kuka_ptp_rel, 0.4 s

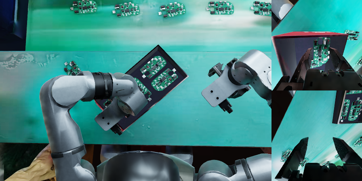R joints -110 -88 112 -8 21 -17 71, 224 -201 132, -11 13 -99, 77 64 0, 65. L joints -107 32 -111 -11 13 -48 -70, 177 92 60, 0 35 -94, 72 65 24, 43. Camera 154 -2 849, 8 4 -100, 0 -100 -4

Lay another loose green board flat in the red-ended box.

R: GRIP(65.8)
L: PTP_REL {A1 5.10, A2 -1.37, A3 -1.24, A4 2.12, A5 6.06, A6 1.58, A7 2.13}
L: GRIP(32.5)
